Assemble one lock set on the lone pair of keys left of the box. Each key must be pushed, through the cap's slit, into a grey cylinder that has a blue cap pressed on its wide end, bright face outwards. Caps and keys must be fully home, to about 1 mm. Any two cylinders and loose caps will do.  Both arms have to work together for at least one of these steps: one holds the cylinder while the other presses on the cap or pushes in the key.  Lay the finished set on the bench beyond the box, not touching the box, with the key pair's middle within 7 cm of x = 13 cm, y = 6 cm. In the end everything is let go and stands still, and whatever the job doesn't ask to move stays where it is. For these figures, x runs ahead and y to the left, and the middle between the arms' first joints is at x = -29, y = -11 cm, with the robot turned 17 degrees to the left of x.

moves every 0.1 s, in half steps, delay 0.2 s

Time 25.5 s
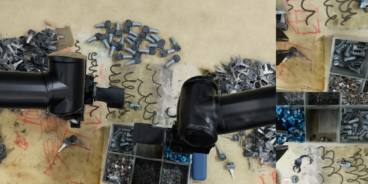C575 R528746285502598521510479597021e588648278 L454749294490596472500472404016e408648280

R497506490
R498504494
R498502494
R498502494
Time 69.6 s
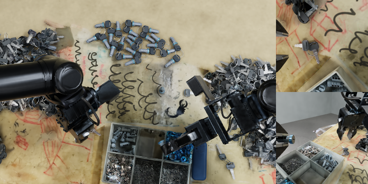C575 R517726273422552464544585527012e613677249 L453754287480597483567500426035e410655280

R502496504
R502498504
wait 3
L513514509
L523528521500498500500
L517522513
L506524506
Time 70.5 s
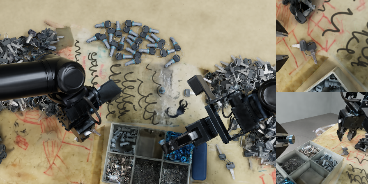C575 R517726274422552464544585528012e613676249 L454755288480597483567500426035e411656281

L502530504
L504528500
L500522498
L498520496
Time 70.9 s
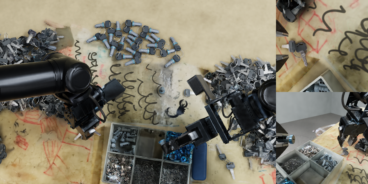C575 R517726274422552464544585528012e613676249 L456760290480597483567501426035e415659282

L498518496
L498516496
L498514498
L500514496
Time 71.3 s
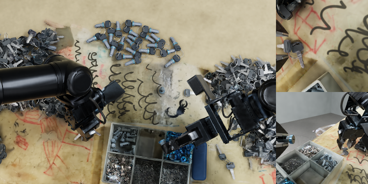C575 R517726274422552464544585528012e613676249 L455764289480597483567500426035e415661281

L500514496
L500510498
L500504498
hold
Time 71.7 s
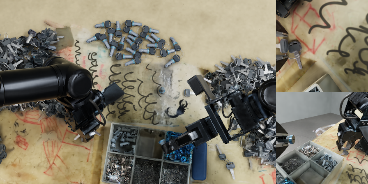C575 R517726274422552464544585528012e613676249 L455767289480597483567500426035e416663281

L500502500500500500464
L500502500500500500464
L500500498500498500476
L500500498500498500476
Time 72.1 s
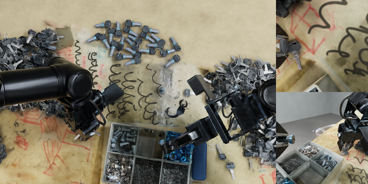C575 R517726274422552464544585528012e613676249 L455767289480597483567500426025e416663281

L498502500500500500476
L498500500
hold
hold
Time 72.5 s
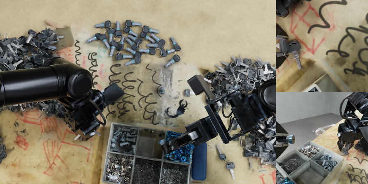C575 R517726274422552464544585528012e613676249 L455767289481597483567500426025e416663281

hold
R498500500496500506490 L502486502
R498500502495500508490 L506472504
R496502502493500508490 L511448511
R494500500493500512490 L511432517
R494502500495500508490 L509444517
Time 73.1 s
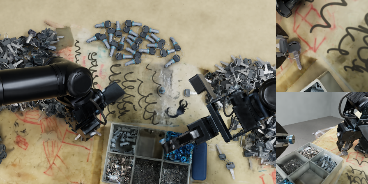C575 R518726274420548463541587526012e613677249 L456763289481596482568500426025e415661281

R494504500493500510490e496500506 L523450519509506491490
R492500503491500517490e493500508 L537448516513512483490
R496504502495500508490 L531460514511510487490
R494502502493500508490 L535470514513510485490
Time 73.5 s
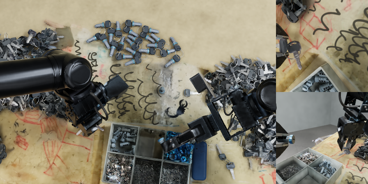C575 R517725275416539461533592522012e612678250 L460752291484598486566500424025e414655282

R494500504489500515490 L545472515517516479490
R494504504489500517490 L557466512518518475490
R492504503489500517490 L557466508518518475490
R492502503489500517490 L557466508518518475490
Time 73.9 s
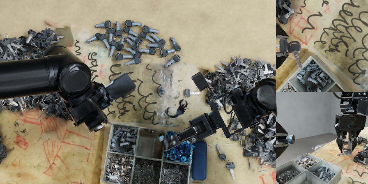C575 R517725276413529459524596516012e610680251 L468746295495600498558501418025e410653280

R492502503489500517490e487504513 L555466509518518475490
R490504505487500517490e485502515 L555466509518518475490
R492506506489498515490 L555466509518518475490
R487504515493500512490 L551470507517516477490
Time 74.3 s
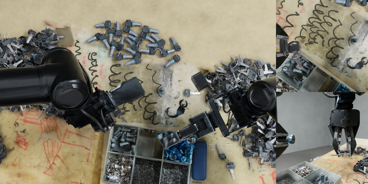C575 R516725277410513458511599508012e607682252 L479740297514598512547504412025e405653277

R483502519495500508490 L540474503513514481490
R483502517494500506490 L532480502511512485490
R489500509 L518488501505506492490
R490502507 L516490501504506494490
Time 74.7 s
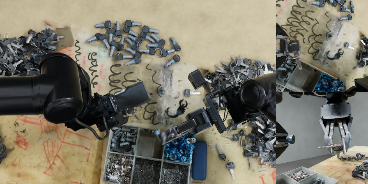C575 R514725280410504457503600503012e603683255 L488734299530593521538508408025e402654275

R491502509 L518488505505506492490
R490500507 L518488503505506492490
R492500506 L514490501506504494490
R492502506 L514490501506504494490
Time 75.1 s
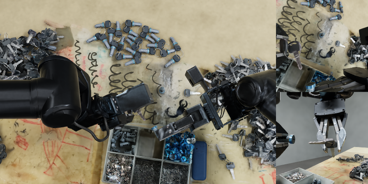C575 R512725282410503457502600502012e601684257 L492732300536590523534510407025e401654274

R490502507 L514492501506504494490
R490500505e491490515 L514492501504506494490
R494500502e495490512 L510494499502504496490
L504496500
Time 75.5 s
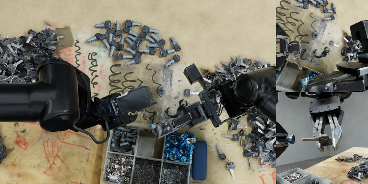C575 R511725284410502457502600502012e599684258 L494731300541588525532512406025e400654274

L502496500
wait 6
R500500500504498496490
R500500502507498490490
R500496502513496481490
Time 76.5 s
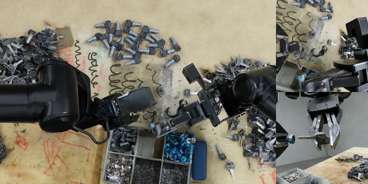C575 R511726284410503457503600502012e599682260 L495730300542587525531512406025e400655274

R502494506517496477490
R504490508517498477490
R504490506517498477490
R506492506519496477490
